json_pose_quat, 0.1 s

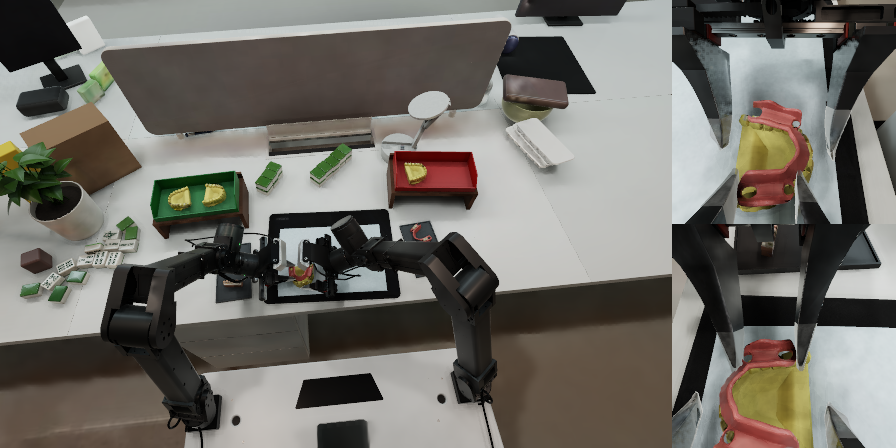R 306 56 34, 3 79 -61, 100 -5 -1, 76. L 309 102 46, 3 -82 -58, -100 -1 -4, 33. Camera -86 -1 887, 53 -3 -84, -9 -100 -2
{"right": {"position": [0.306, 0.056, 0.034], "rotation": [0.309, -0.650, -0.617, -0.318], "gripper": 0.076}, "left": {"position": [0.309, 0.102, 0.046], "rotation": [0.312, 0.623, -0.632, 0.338], "gripper": 0.033}}

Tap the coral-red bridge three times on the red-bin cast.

{"right": {"position": [0.307, 0.057, 0.039], "rotation": [0.307, -0.648, -0.617, -0.325], "gripper": 0.077}, "left": {"rotation": [0.313, 0.623, -0.632, 0.338], "gripper": 0.029}}
